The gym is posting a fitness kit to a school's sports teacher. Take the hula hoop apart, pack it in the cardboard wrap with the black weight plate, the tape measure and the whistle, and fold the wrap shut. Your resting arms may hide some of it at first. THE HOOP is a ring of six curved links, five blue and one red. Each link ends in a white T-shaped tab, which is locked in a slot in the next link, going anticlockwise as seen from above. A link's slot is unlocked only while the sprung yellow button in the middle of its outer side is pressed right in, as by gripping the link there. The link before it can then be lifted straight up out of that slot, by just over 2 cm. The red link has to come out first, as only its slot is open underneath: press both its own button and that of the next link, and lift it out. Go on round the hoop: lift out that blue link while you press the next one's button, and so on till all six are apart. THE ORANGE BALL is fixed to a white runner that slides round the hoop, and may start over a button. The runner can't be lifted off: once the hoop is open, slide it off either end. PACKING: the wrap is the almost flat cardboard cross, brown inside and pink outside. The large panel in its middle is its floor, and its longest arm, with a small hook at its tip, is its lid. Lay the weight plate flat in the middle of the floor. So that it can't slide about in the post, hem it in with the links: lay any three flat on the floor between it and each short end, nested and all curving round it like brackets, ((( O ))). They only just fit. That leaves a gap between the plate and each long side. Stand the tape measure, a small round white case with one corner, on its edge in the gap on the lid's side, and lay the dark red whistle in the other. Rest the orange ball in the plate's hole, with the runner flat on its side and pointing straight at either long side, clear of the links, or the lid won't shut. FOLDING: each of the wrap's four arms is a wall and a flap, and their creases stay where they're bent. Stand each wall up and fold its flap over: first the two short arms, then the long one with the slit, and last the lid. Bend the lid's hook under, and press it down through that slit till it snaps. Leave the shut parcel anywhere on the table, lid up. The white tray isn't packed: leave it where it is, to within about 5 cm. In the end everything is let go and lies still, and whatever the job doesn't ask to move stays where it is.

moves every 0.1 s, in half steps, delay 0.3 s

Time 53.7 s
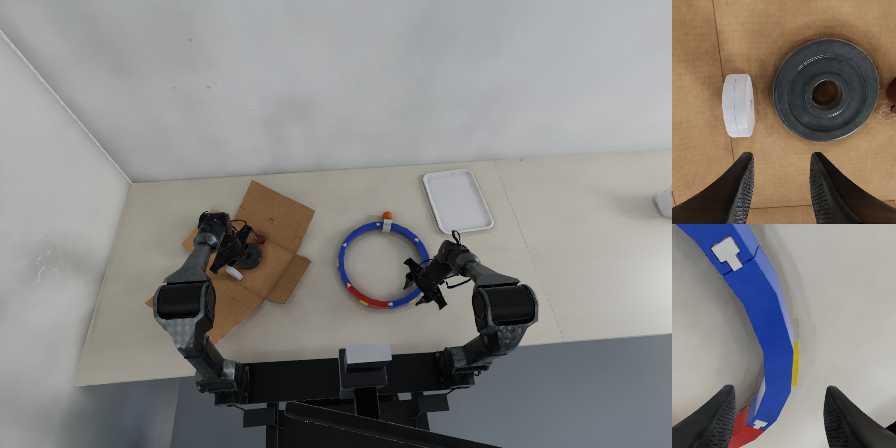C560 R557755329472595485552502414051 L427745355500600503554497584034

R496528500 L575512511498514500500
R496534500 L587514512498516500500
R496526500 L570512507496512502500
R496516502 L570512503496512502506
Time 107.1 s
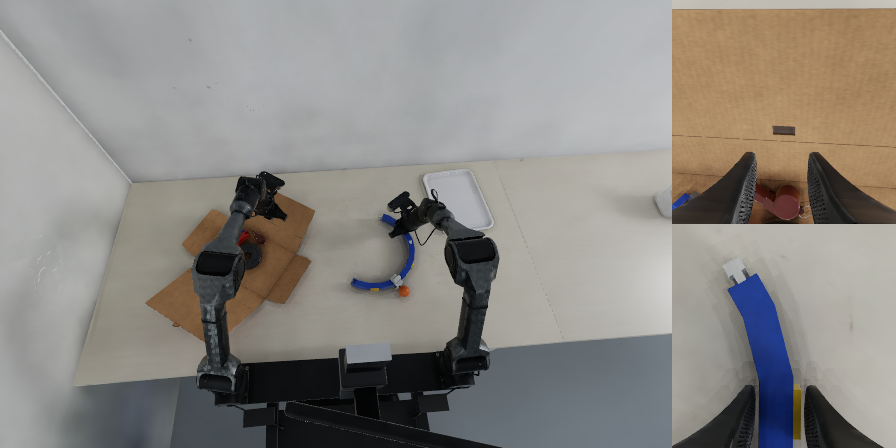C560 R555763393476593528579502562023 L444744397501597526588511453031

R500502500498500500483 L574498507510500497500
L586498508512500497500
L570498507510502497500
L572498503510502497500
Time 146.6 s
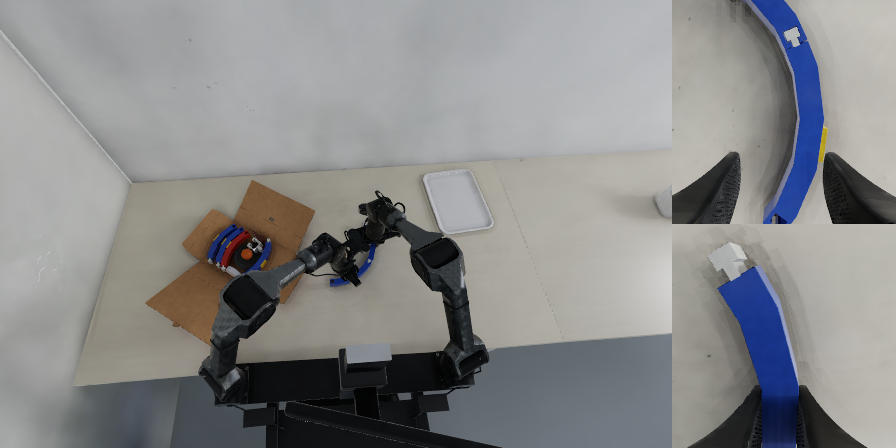C560 R530764376498600501600502501018 L507750350523596515557499418048

L517512485498506502500
L517512485
L515512487
L511512491
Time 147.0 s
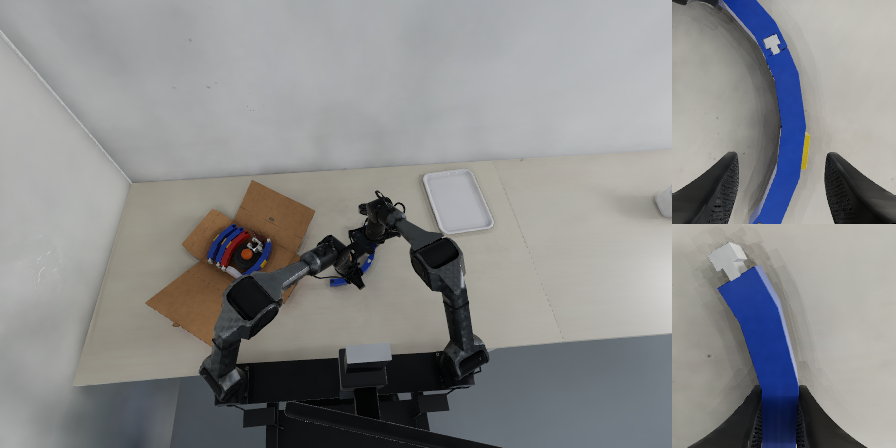C560 R530764376498600501600502501018 L510751349524596514555499417050

L504512494
L502512496
L502510496
L502508496
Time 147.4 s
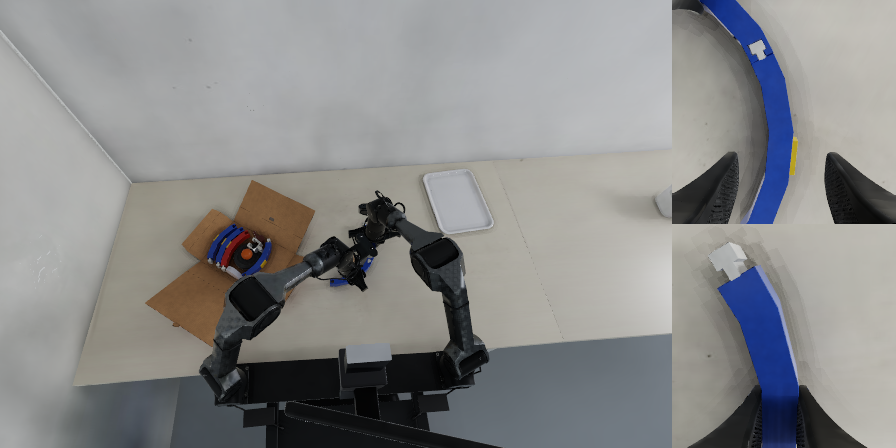C560 R530764376498600501600502501018 L512751347524596514554499416050

L502504496
hold
hold
hold
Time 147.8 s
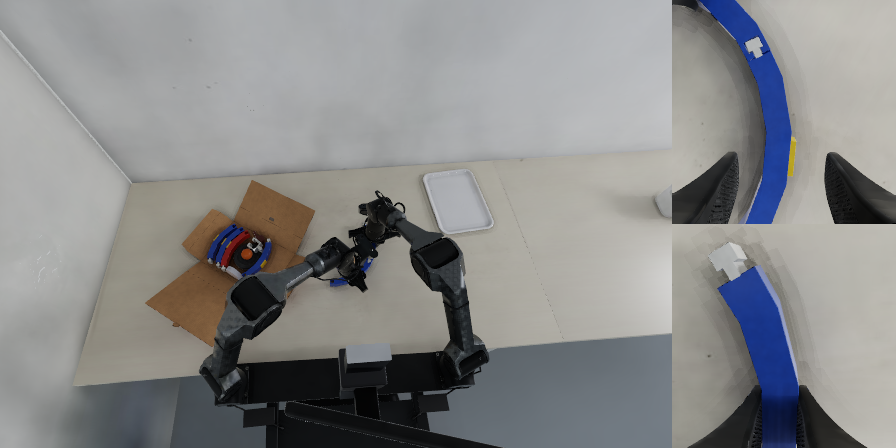C560 R530764376498600501600502501018 L512752347523596513554498416050

hold
L500512500
L502524500
L502538500
L502550500
L500556500
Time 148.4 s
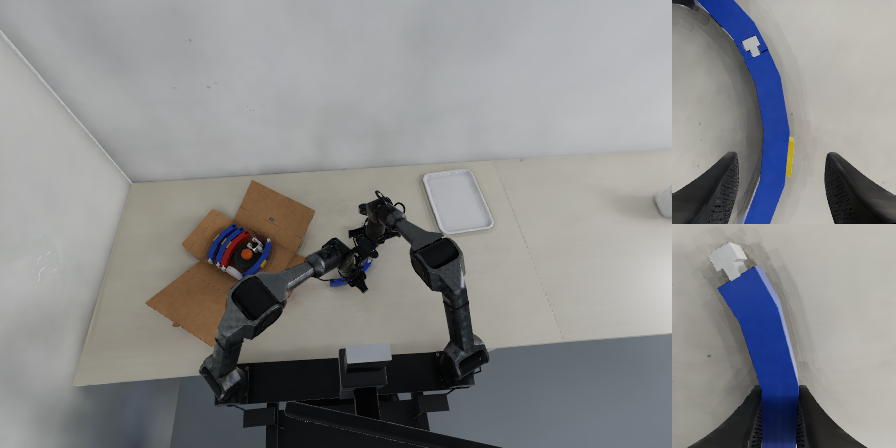C560 R530764376498600501600502501018 L513753347523597513554498416050

L498558500
L498540500
L500520500
L500506500502502498460
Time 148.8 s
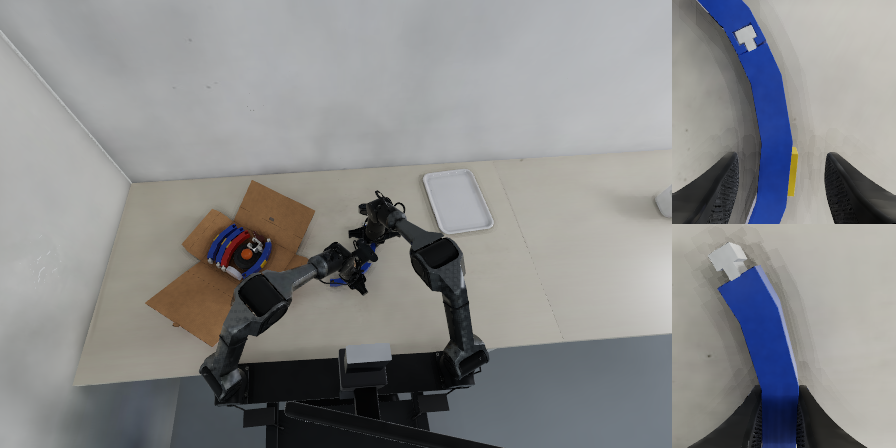C560 R530764376498600501600502501018 L513760347523597513554499416050

L500504498502502498460
L498504498500502498466
L498504498500502500483
L496504500500500500483
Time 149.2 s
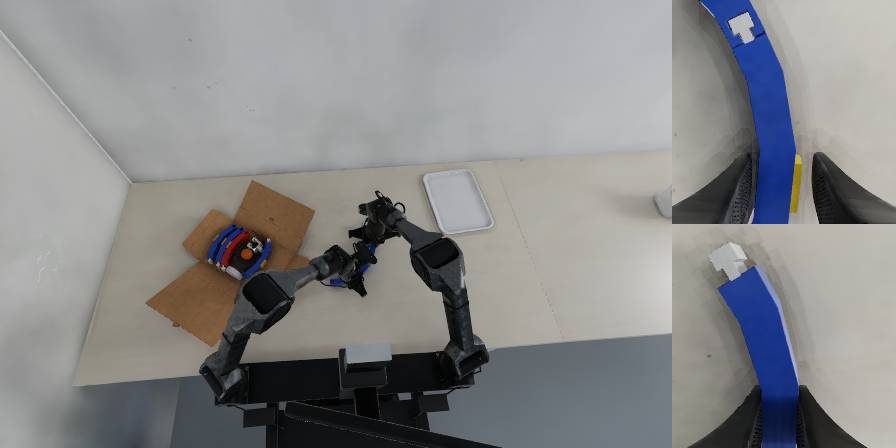C560 R530764376498600501600502501018 L513764347523597513554499416027

L496504498500500500483
L496490498
L496478498
L496466498
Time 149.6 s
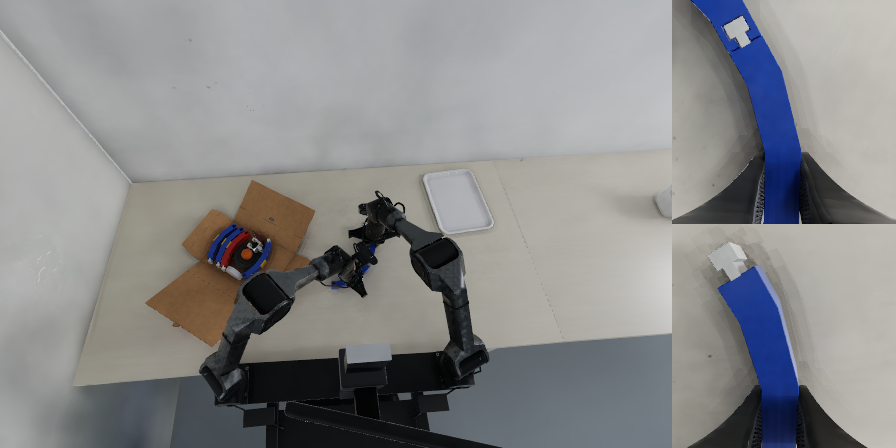C560 R530764376498600502600502501018 L513764347523596513553499415018

L498456500
L500444500
R504502500 L500436502
R504502500 L502446504
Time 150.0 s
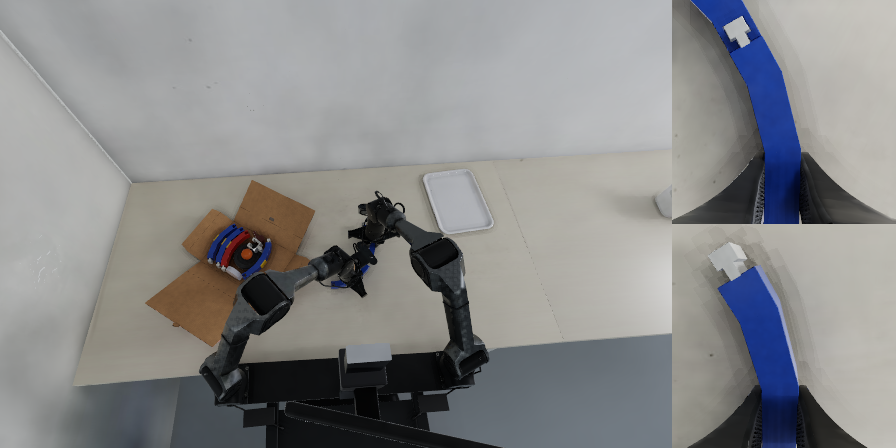C560 R530764376498600501600502501018 L513762347523596514553499415018

R504502502 L502462504
R504502502 L504474506
R504502502 L505476508
R504502502 L507476511
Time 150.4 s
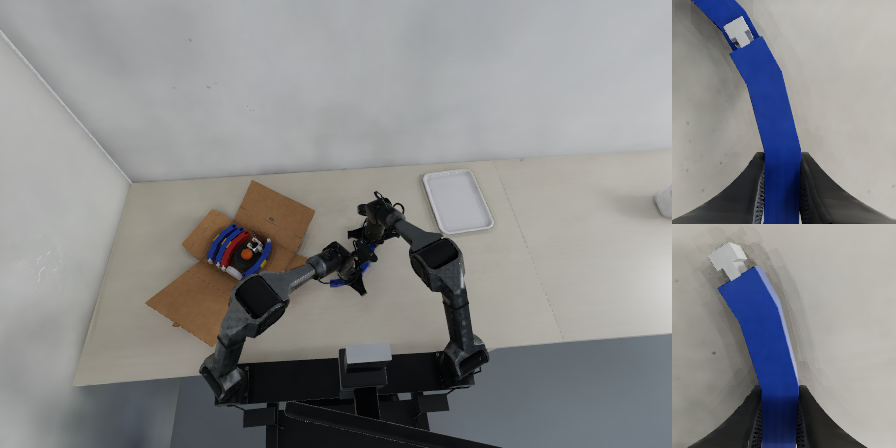C560 R530764376498600501600502502018 L512757346522597512553498415018

L507476509
L505480508
L504486506
L502494502
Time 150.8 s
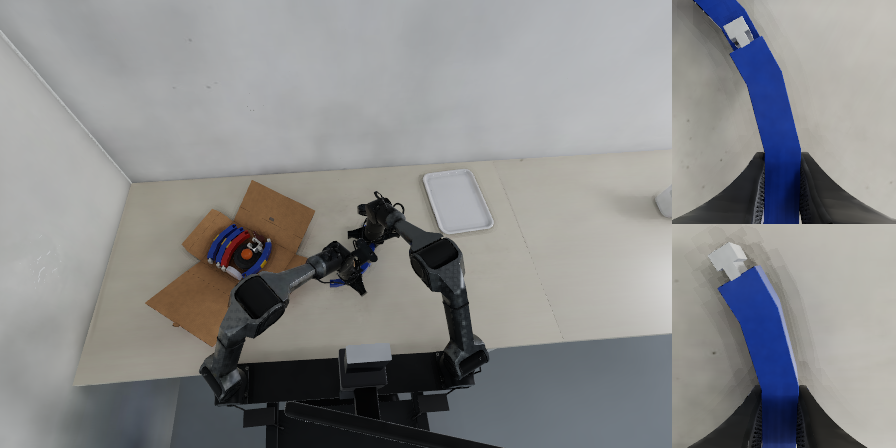C560 R530764376498600501600502502018 L512756346522597512552498415018

hold
hold
hold
L470492504498496502490
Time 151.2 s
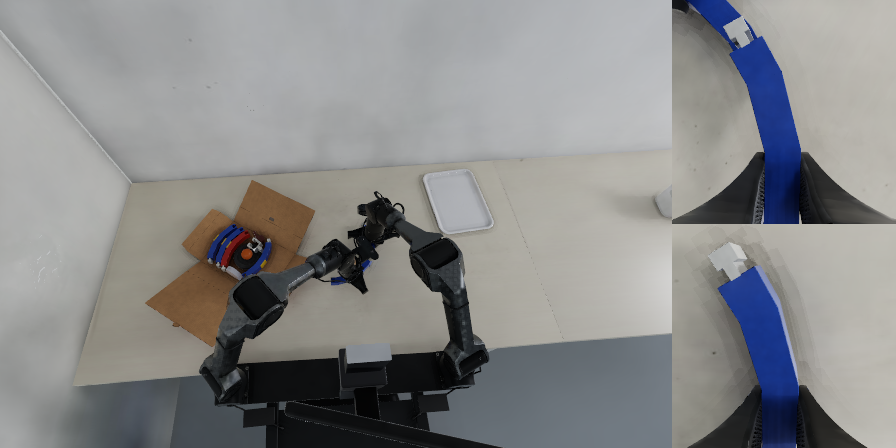C560 R530764376498600501600502502018 L513754346523596513553499415018

L441486508496490504490
L433488507494490504490
R500498500 L421492507494488504490
R500496500 L418490504494490504490
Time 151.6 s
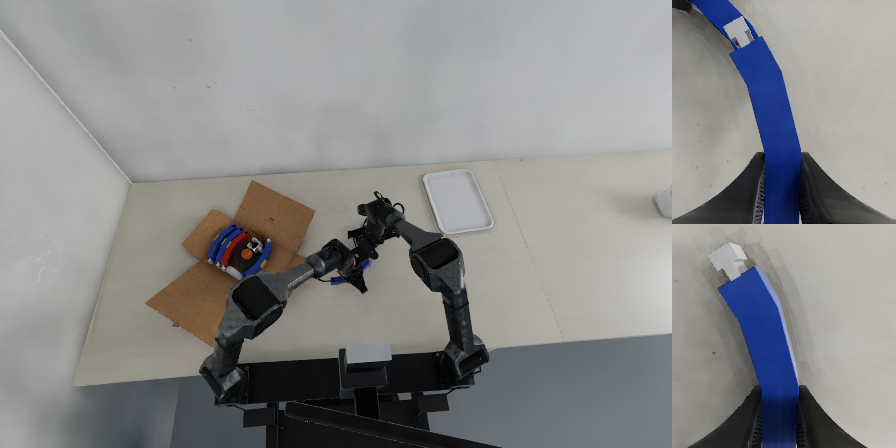C560 R530764376498600501600502502018 L511753347523596513554499416018

R500494500 L414488504494488504490
R500494500 L438492500494492502490
R500496500 L440494504496490500490
R500496500 L431496509496486500490
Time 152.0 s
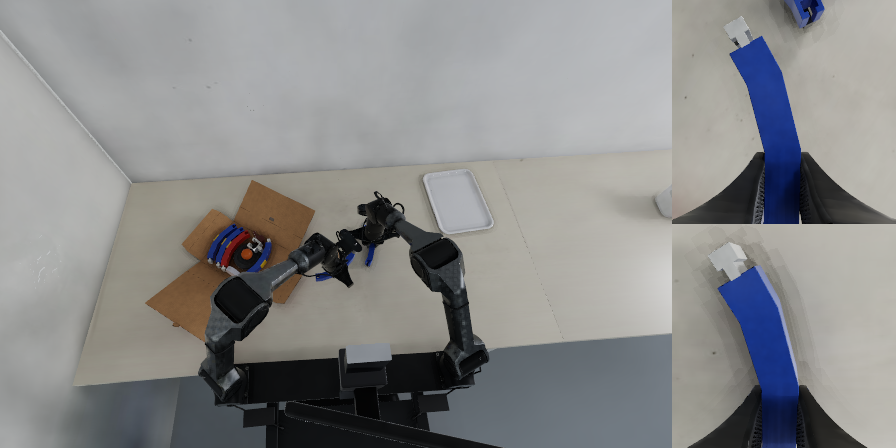C560 R530764376498600501600502502018 L499749349520597514560499420018

R500496500 L421494513498484498490
R500496500 L439498512498488498490
R491496487500508500490 L439504510498486498490
R484496475500516500490 L433508513498484498490
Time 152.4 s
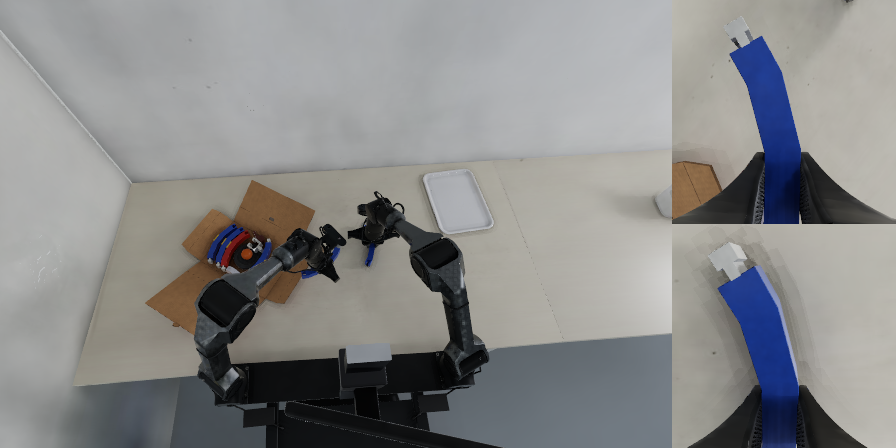C560 R530764376498600501600502502018 L488746352519597515565499424018

R478498464500522500490 L423510515500482498490
R480498467500516500490 L441510514500486498490
R473498460500518502490 L441514510500486498490
R467498454500522502490 L433516507500484498490
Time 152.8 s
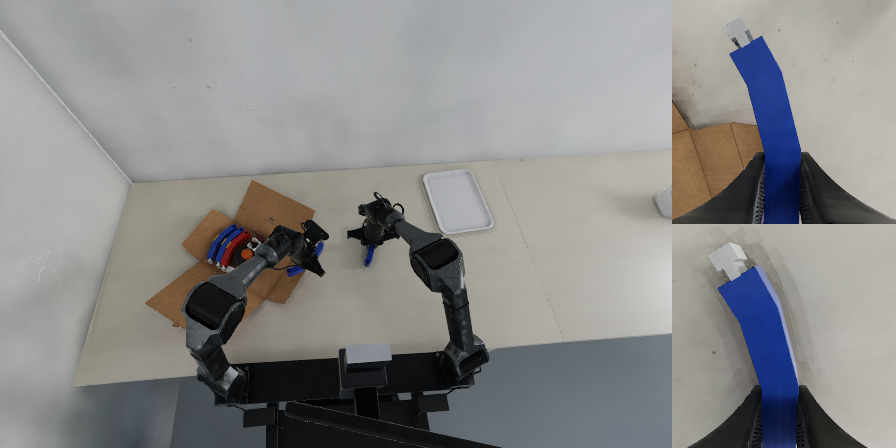C560 R529764375498600502600502496018 L477745354518597516572498430018

R462498447498528502490 L421520505498480498490
R469496458498520500490 L442516504498484498490
R467496458498522500490 L442514500500486498490
R461498451500526502490 L434512499502484498490
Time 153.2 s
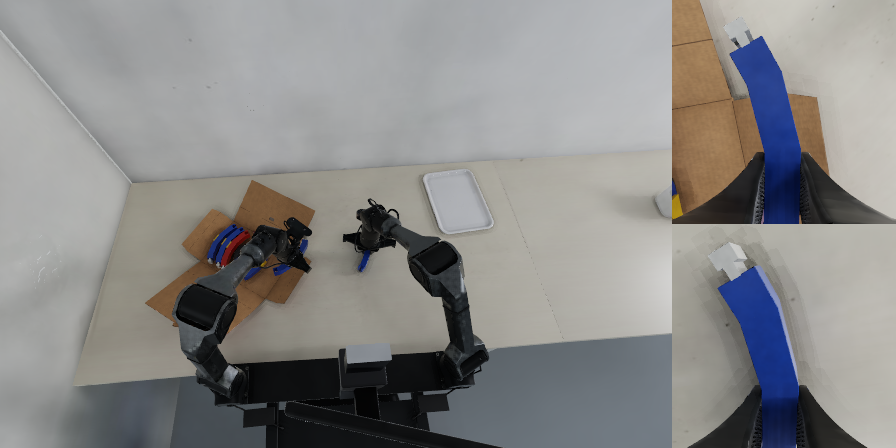C560 R525764369498600502599502485018 L465746356516597518578498437018

R460498445500528502490 L426512497502482498490
R450498438500532502490 L432518497502482498490
R442498434498536502490 L442526496504484498490
R455496449498528500490 L464524498502490498490
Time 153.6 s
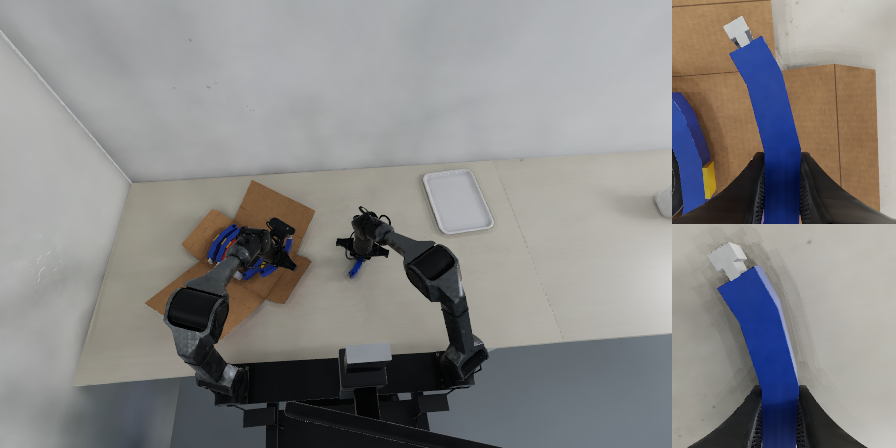C560 R520764364499600502596502474018 L456747356515597519582498443018

R451496449498530500490 L482536499
R446496446500532502490 L496548500
R457496457500528502490 L500546496
R455500461500526502490 L498556494
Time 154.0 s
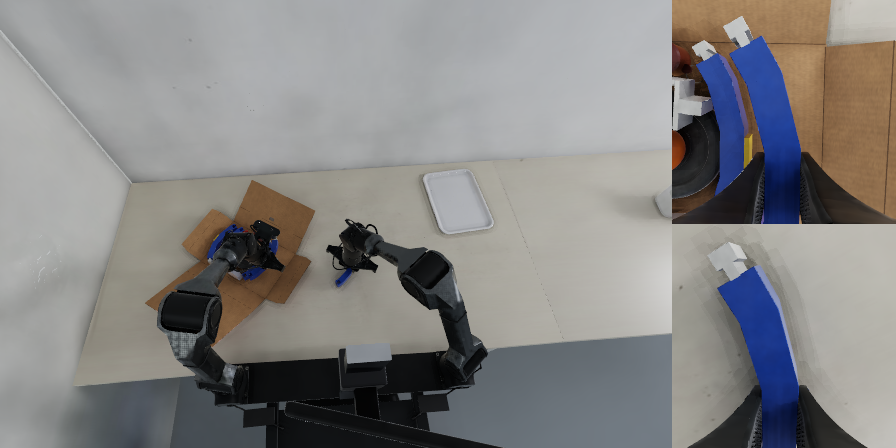C560 R511764354499600502590502455018 L445749356513597522587499451018

R455502461500526500490 L498562494
R466502472500520500490 L494560498
R479502481500510500490 L488554499
R493502491500502500528 L488536499
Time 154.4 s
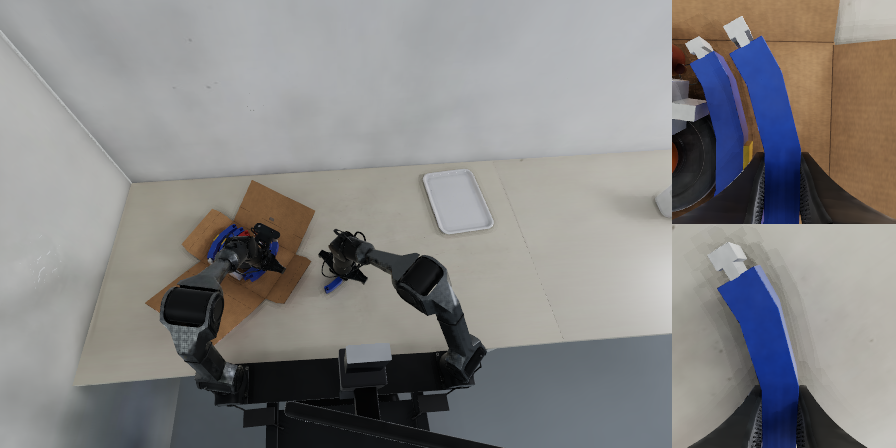C560 R505764348499600502583502444018 L445754357514596523587499451018

R498502496500500500528 L492524497
R498502496500500500521 L496518494
R498496498 L497518492
R500494498 L497518492
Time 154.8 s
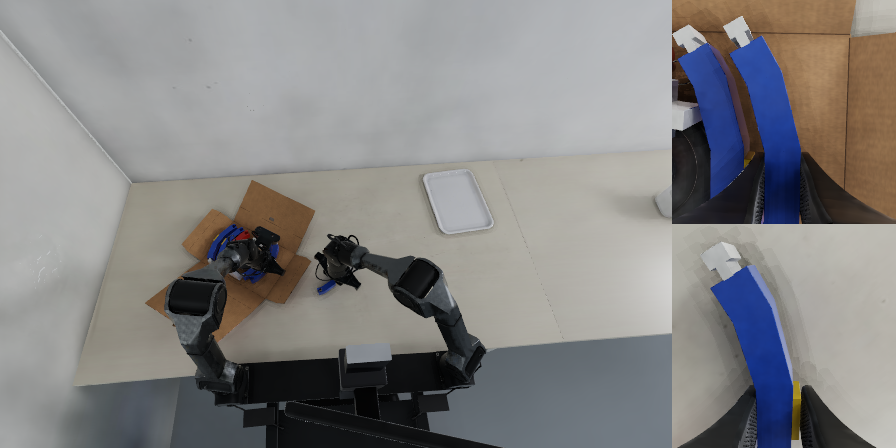C560 R500764346499600503578502437024 L444760358514596523587499451018

R500496500 L497518492
R500496500 L499514492
R498494500 L498508496
R500494500
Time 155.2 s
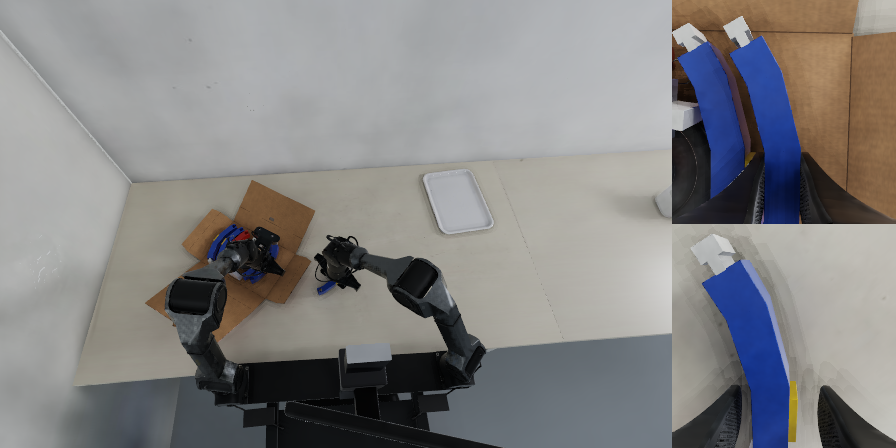C560 R500765345500600502578501437044 L444761357514596523587499451018

R500468500 L502500498500500500514
R500442502 L506500496500500500510
R500426502 L504500498500500500507
R500420500 L504498498
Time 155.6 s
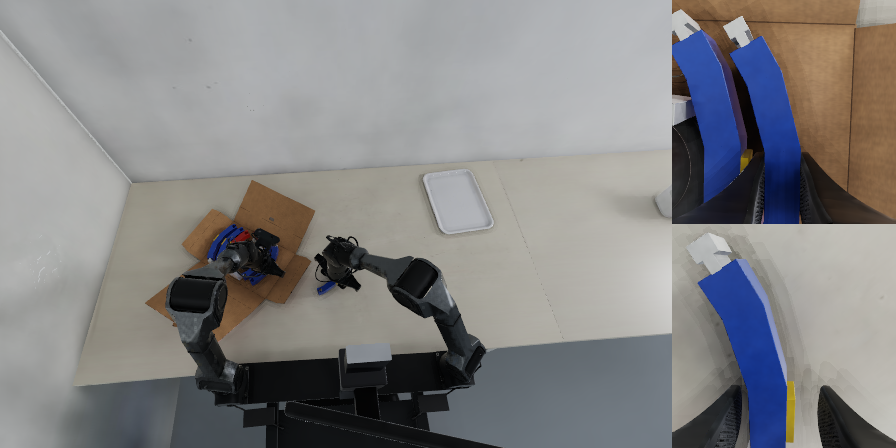C560 R500765345500600502578501437044 L444763357514596522588498452019

R500444500 L502480500
R500470500 L502464500
R500488502 L502450498
R500492502 L502446500
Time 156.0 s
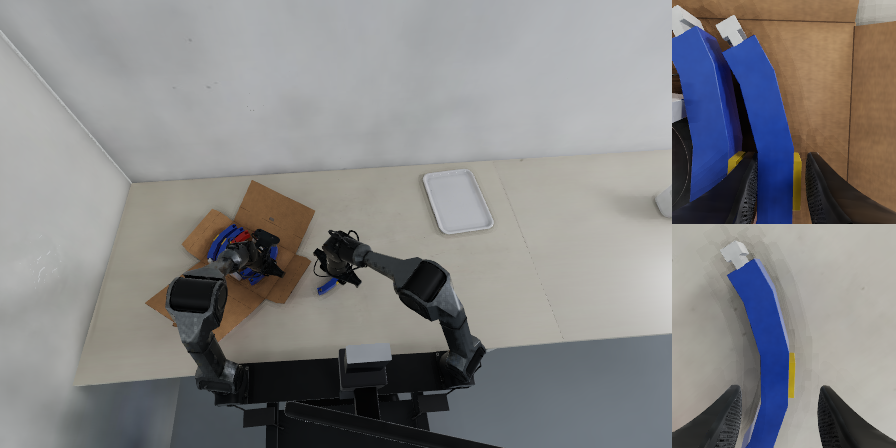C560 R500755345499600503578502437044 L444763356514597522588498452028

R500492502 L502450502
R500494502 L502460502
R500494502 L500466502
R498496502 L500470502
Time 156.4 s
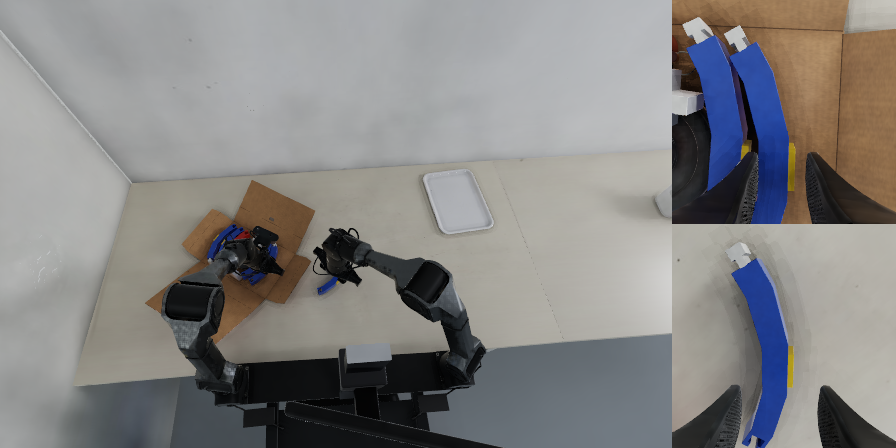C560 R500753345499600502578502437044 L444758356514596522588498453028

L500470502
L502470502
L502470502
L500470502
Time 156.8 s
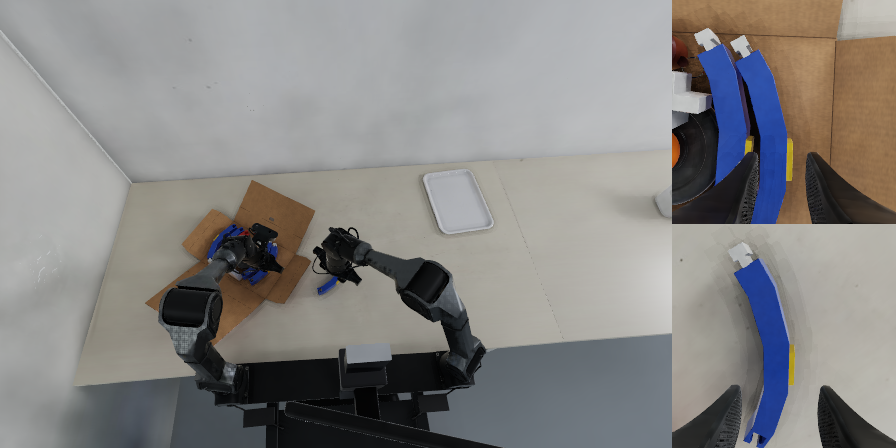C560 R500752345499600502578502437044 L444753356515596522588498453028

L500474502
L500480502
L500486502
L500486502
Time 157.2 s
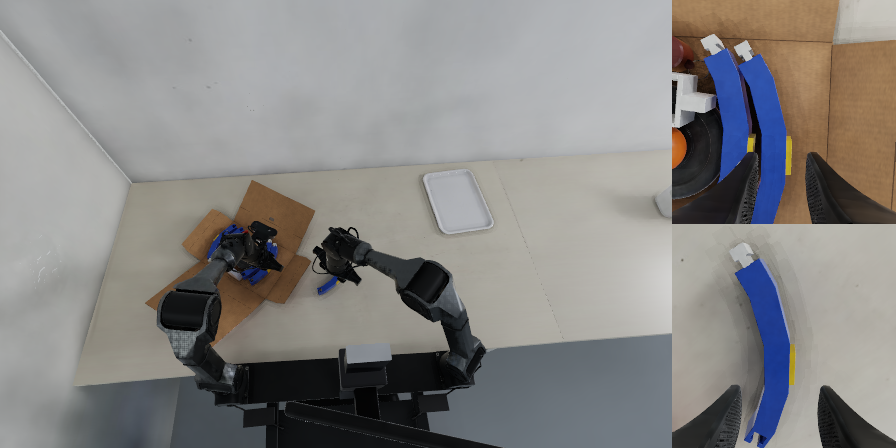C560 R500752345499600502578502437044 L444751356515596522588497453028

L500486502
L500490502
L500494500
hold
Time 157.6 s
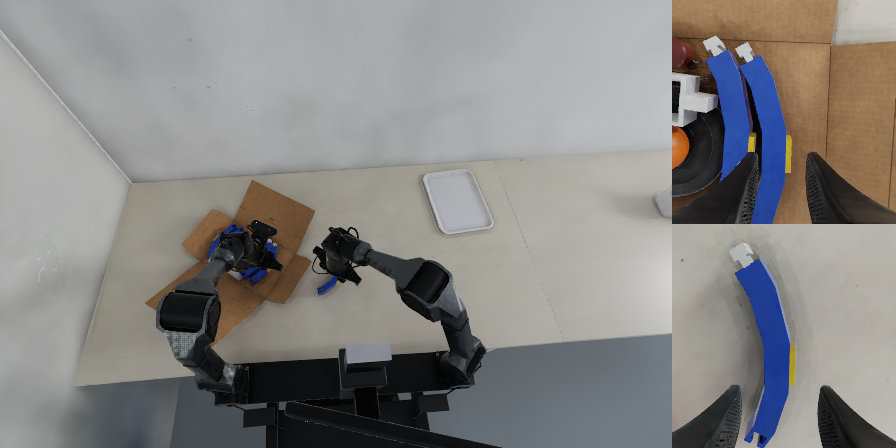C560 R500752345499600502578502437044 L444749356514596522588498453028

hold
hold
hold
R525484510502494502500 L530502502498504500500
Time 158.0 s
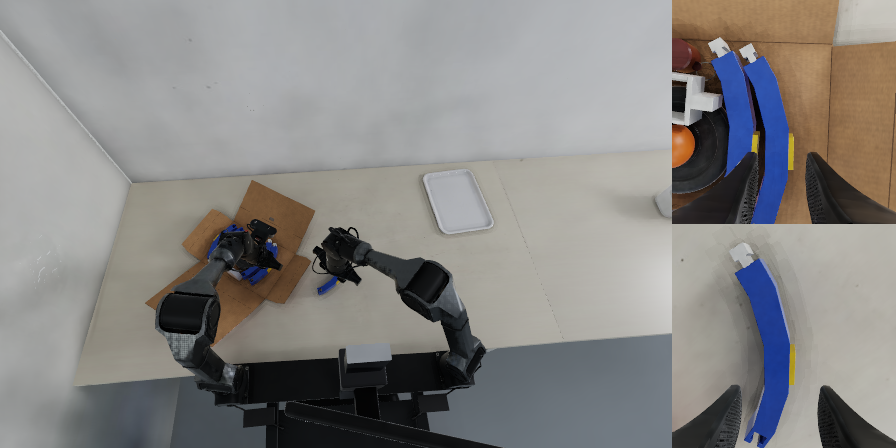C560 R500752345499600502578502437044 L444748356514597522588498452028

R549470521504490504500 L556502504496506500500
R551468522504488504500 L558504504496506500500
R559468522506488504500 L564510498494506502507
R565466518508484507500 L571514495492506501507
R571464519510482507500 L581514494492508501500
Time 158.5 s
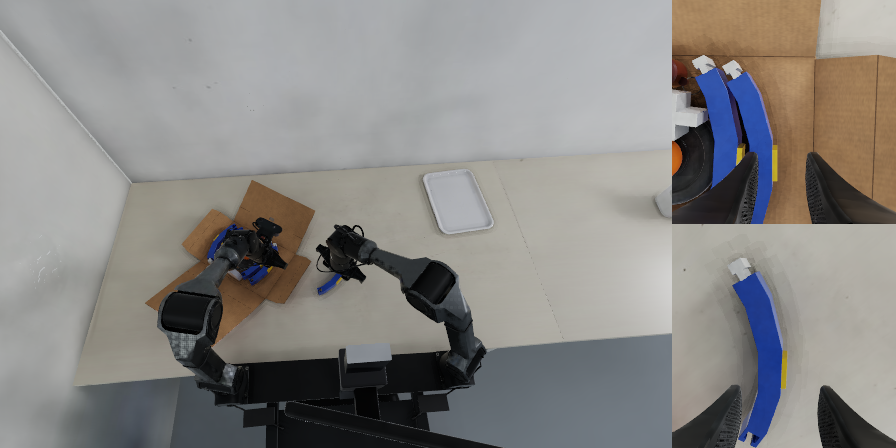C560 R504749346498600503579504439044 L449747357515596522587498450028

R573464517512482507500 L583514490492508501505
R573466513512482507500 L583512488492508503505
R573466511512480507500 L583512486492506503500
R574468505514480505500 L581514482494506504505
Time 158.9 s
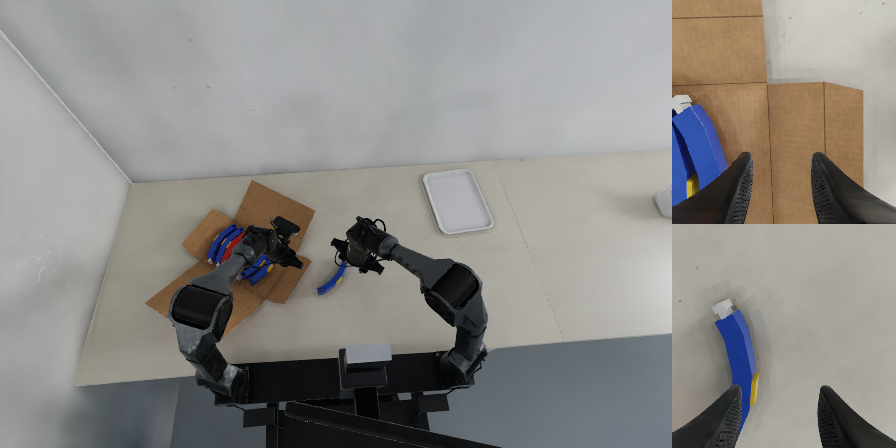C560 R515742349496600507584507446044 L462747357515597519584497447035

R576470501514480505500 L582516478494504504505
R574474499514480505500 L578516475494504506500
R577476493516480503500 L576518469494504506505
R577478489518478501500 L575520465494504506505
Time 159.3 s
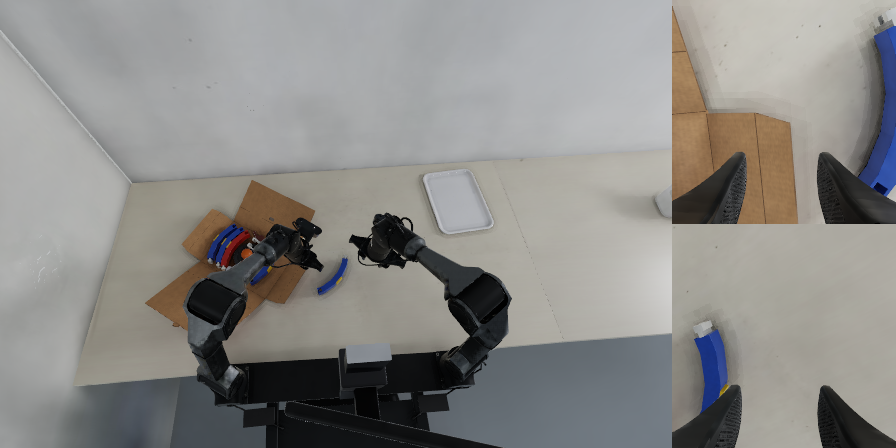C560 R528736351493599512589512456044 L476748355515598516582497443042

R575480487518478501500 L573522465494504506500
R575484481518478499500 L560522468493504508500
R576486477518478497500 L550520469495504508500
R572490473520478495500 L542520471496504506500
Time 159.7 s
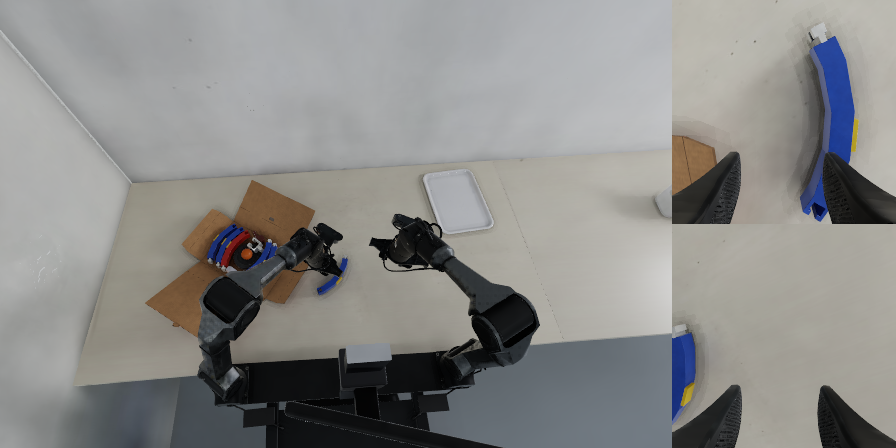C560 R542731349490598519593516467044 L490749351513598514580497441048

R572494469521478493500 L525516482
R571498465521478491500 L511514491
R567500464521478489500 L500512496
R559506464521478489505 L498512498
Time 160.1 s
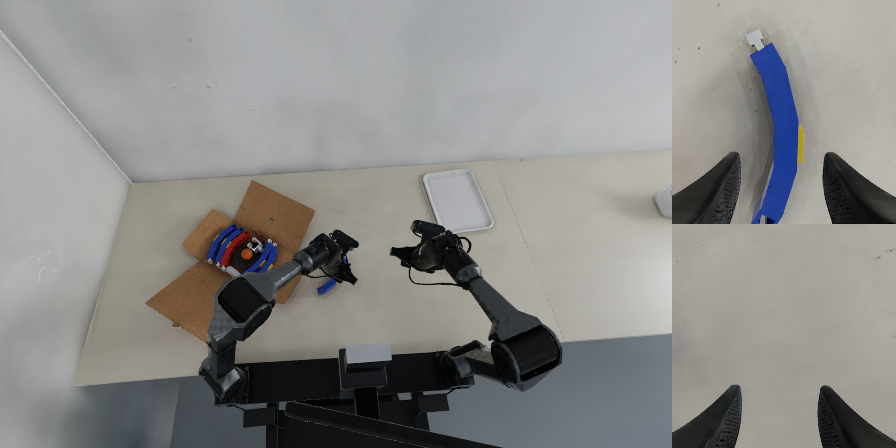C560 R553729345489596525596516478044 L498750347511599512579498439048

R548508467519482489505 L498512498
R540510473517484491500 L498512498
R531508480515488491500 L498508498
R523506488512490495500 L498504498
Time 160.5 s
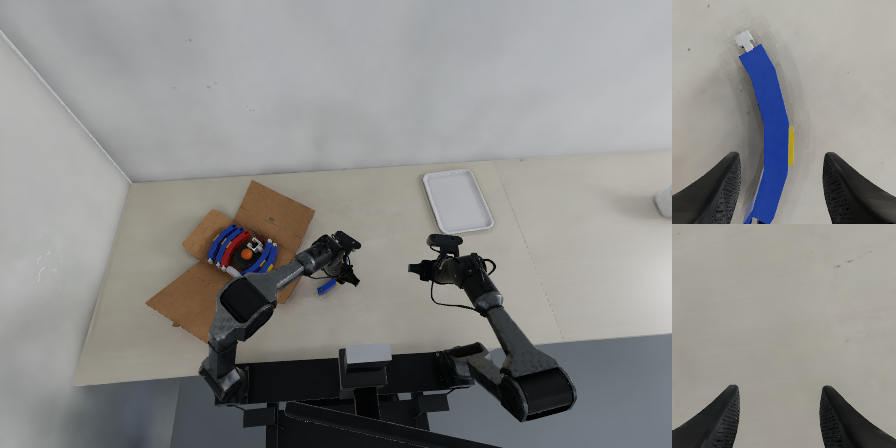C560 R566729337492593535599511493048 L499751346511599512579498439048

R517506491510492495500
R515506493508494495500
R513506493508494497500
R512506495508494497500
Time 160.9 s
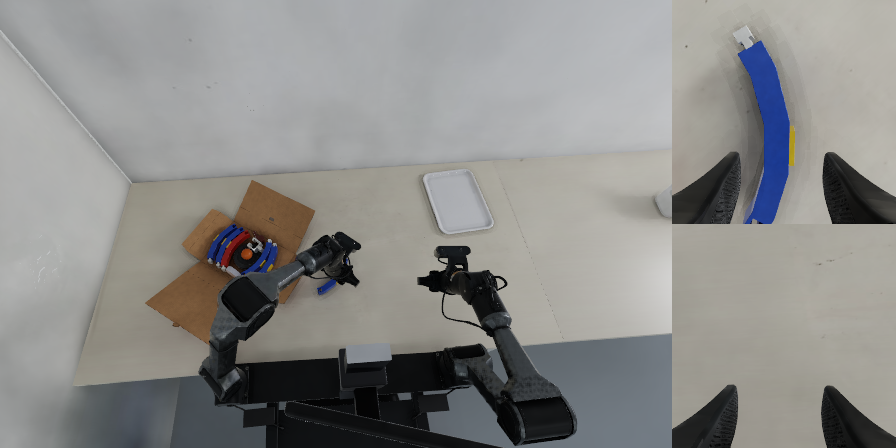C560 R572730333494592540600507500049 L499752346511599511579498439048

R512506495508494495500
R510506495508496497500
R508506497506496496500
R506504500506498498500
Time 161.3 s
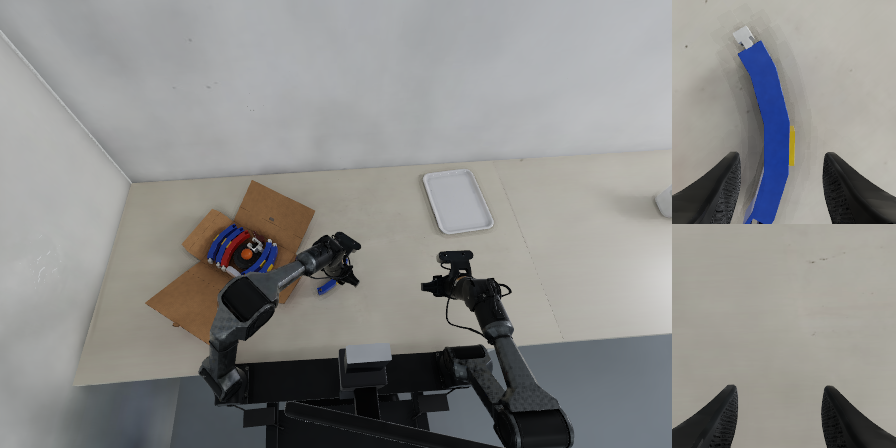C560 R574730330495591542600504504049 L499752346511599511579498439048

R502502504
R502502506
R500502506
R500502506
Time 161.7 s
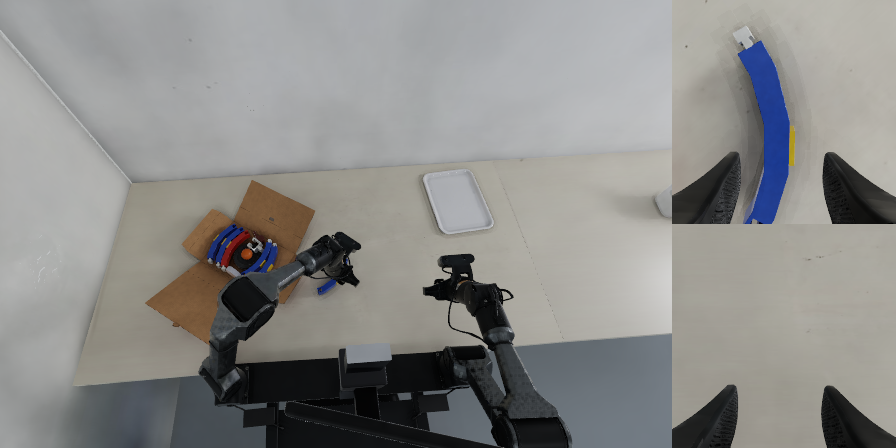C560 R575731329496590543600502506049 L499752346511599511579498439048

R500500504
hold
hold
hold
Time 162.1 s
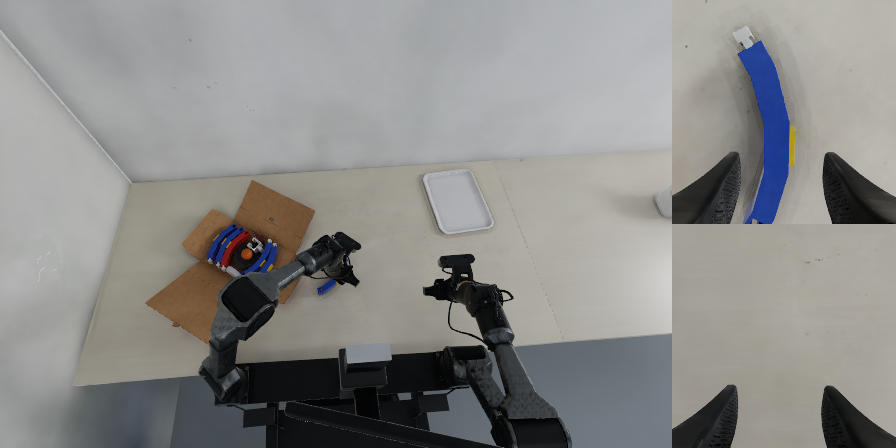C560 R576731330496590544600502506049 L499752346511599511579498439048

hold
L498514504
L493524508
L495540508
L497548512
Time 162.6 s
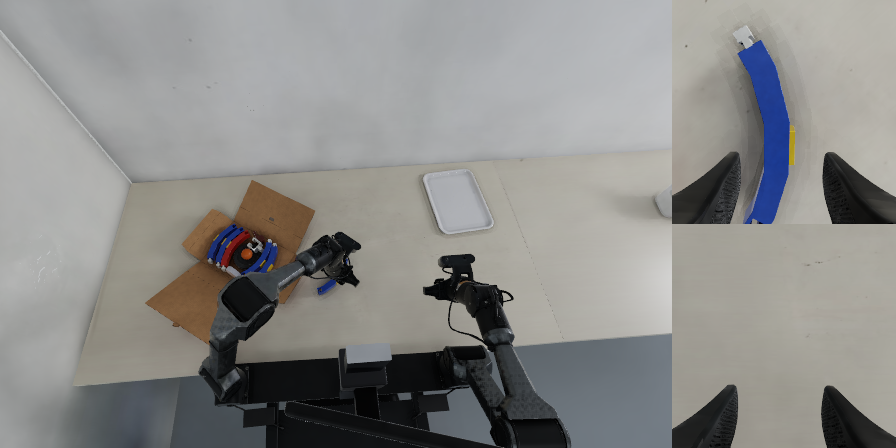C560 R575731330495589545600502506049 L499752345510599511579498439048

L501554512
L501554512
L501536512
L501516512
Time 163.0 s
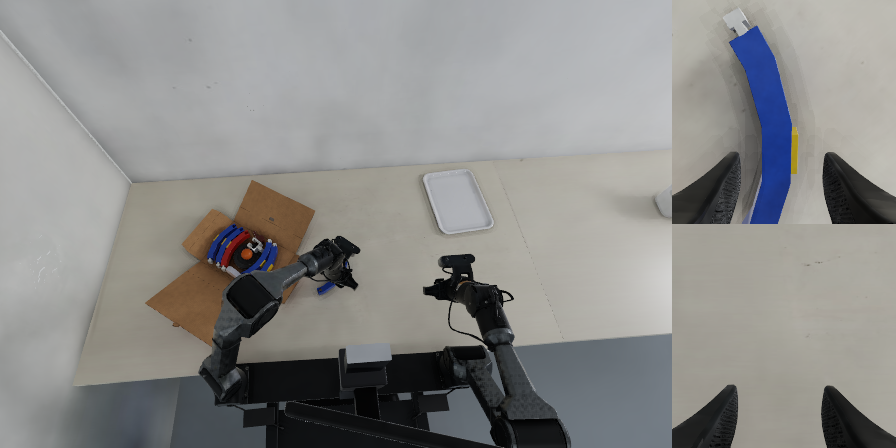C560 R575731330495589545600502506049 L498757345509599509579499438048

L501502512504498498460
L501500512504498498460
L501500510502498498468
L501500510502498496483
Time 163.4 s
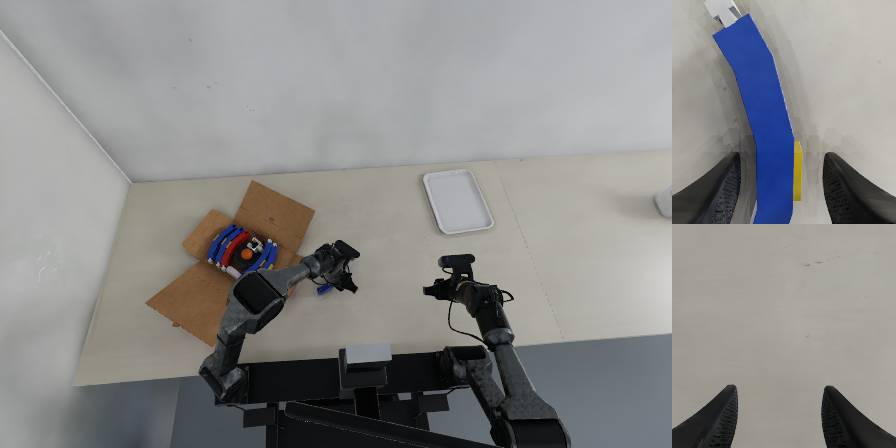C560 R576731330495589545600502506049 L499764345509599509578499438040

L501500508502498498483
L501500508502498498483
L501486508
L502474506
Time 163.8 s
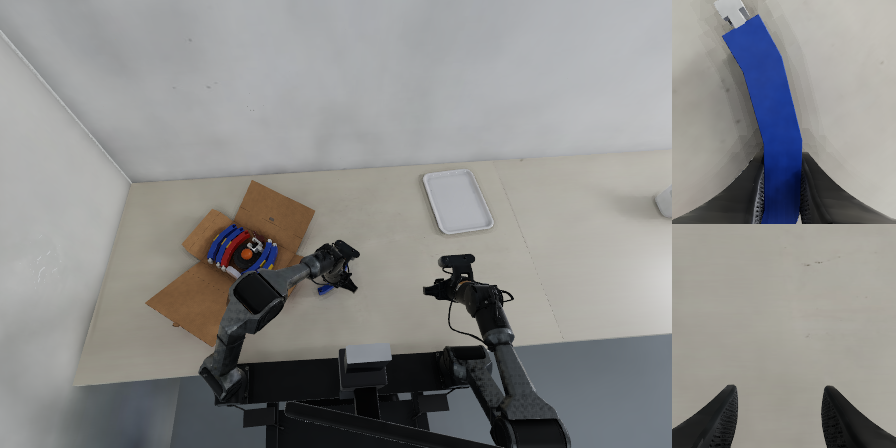C560 R576731330495589545600502506049 L498764345509599510578499438018

L502462506
L502452504
L504440502
L502434500
L502448498
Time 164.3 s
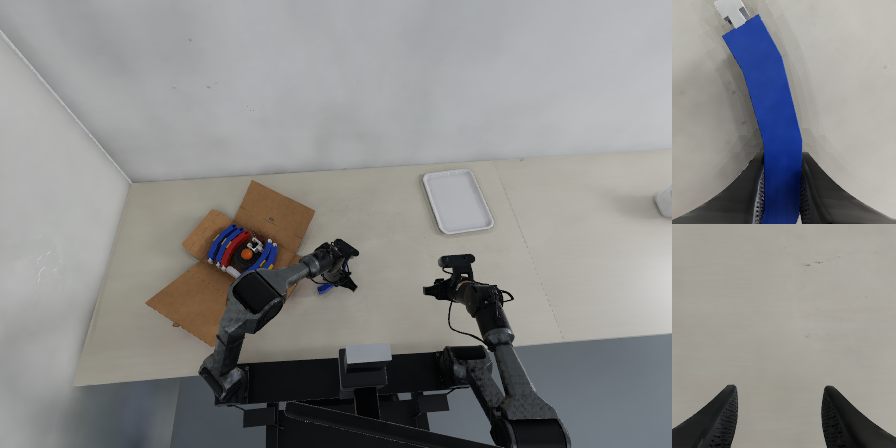C560 R576731330495589545600502506049 L498763346509599510579499439018

L502464498
L502476498
L502480498
L502480498
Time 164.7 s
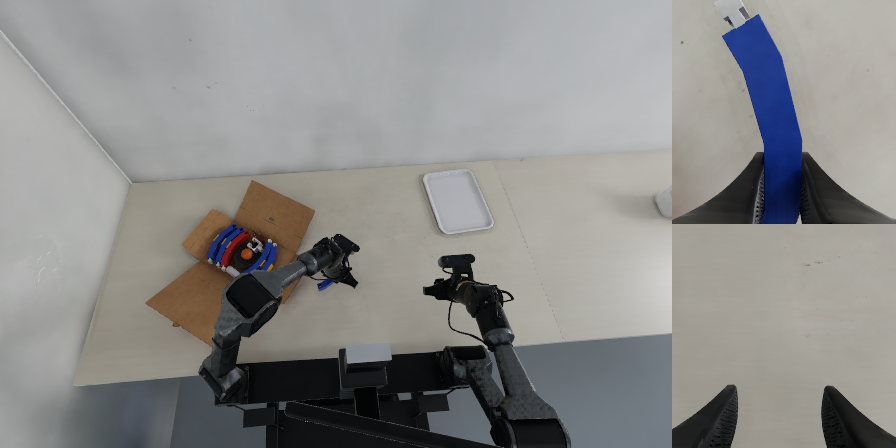C560 R576731330495589545600502506049 L498757346509599511579499439018

L504484500
L504490500
L502496498
hold
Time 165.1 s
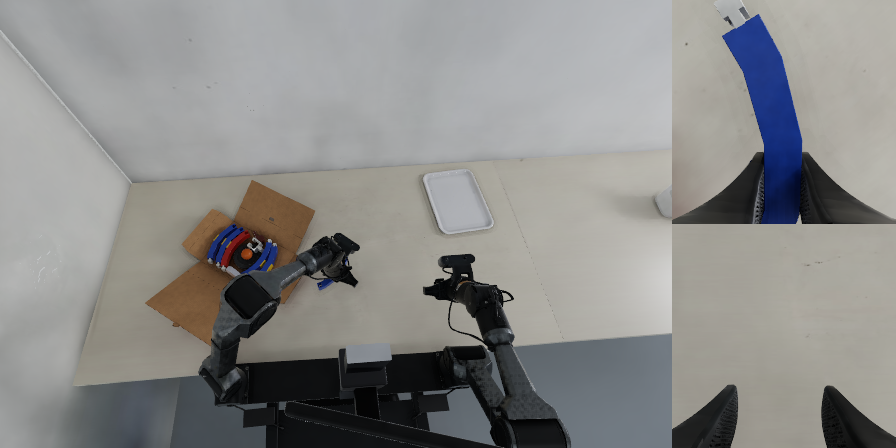C560 R576731330495589545600502506049 L498755346510599511579499439018

hold
hold
hold
L477482516502498496490
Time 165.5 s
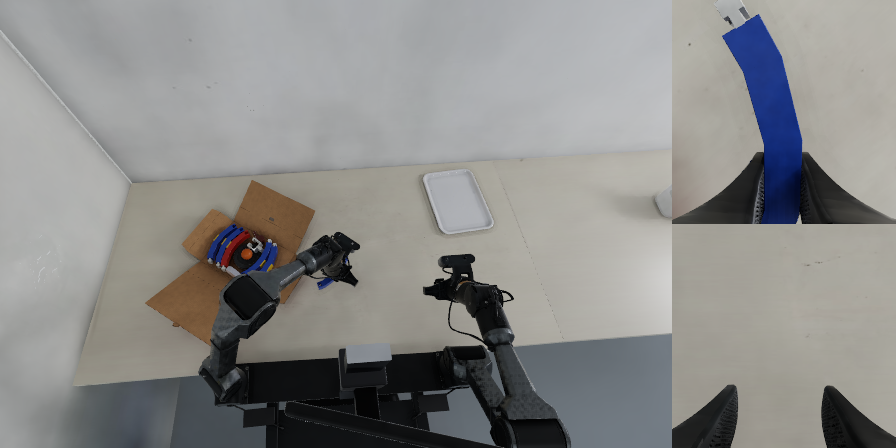C560 R576731330495589545600502506049 L498754346509599511579499439018

L452464533506494494490
L431460537506492494490
L423468535506490496490
L424476529504492496490
L421492519502492498490
L417504510498494500490
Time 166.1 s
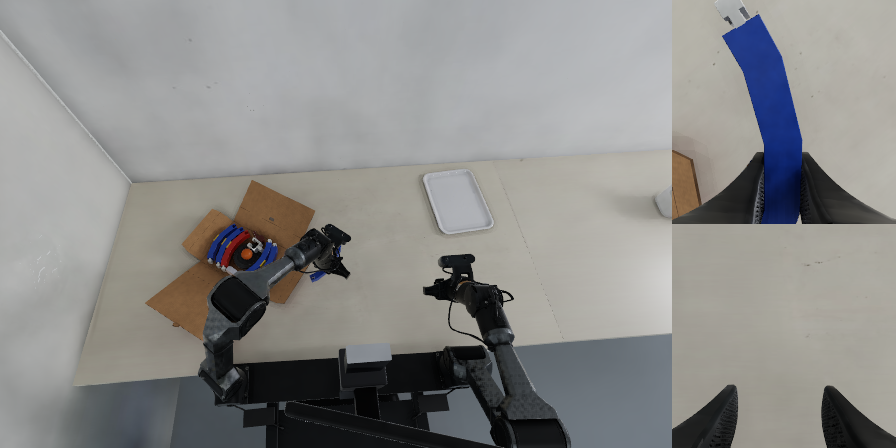C560 R576731330495589545600502506049 L491748352512598515581499441018

L415512506496494502490
L416518498494494504490
L418520490494492504490
L419522486494492504490
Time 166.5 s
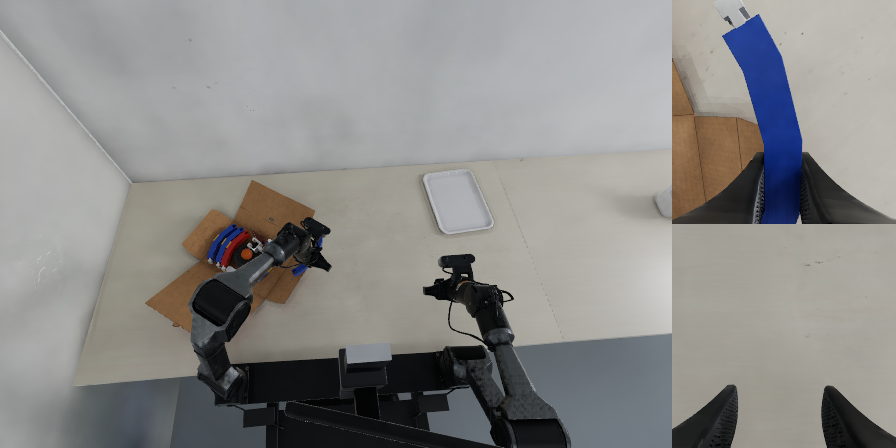C560 R576731330495589545600502506049 L477745355511598516583500444018

L417518484494492502490
L417514484496492500490
L433510485498492500490
L451522489
